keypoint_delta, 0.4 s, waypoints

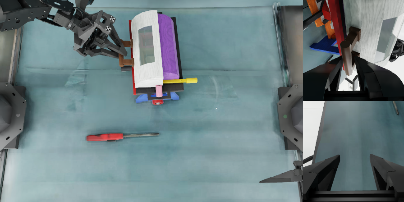R 271 645 -48, -89 46 0, 1 1 100, 44. L -80 625 298, 80 53 -28, 56 -83 2, 16. Camera 783, 0 97 26, 100 0 0

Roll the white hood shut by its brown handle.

R500500500500500496500500505 L494525502504489501513484501
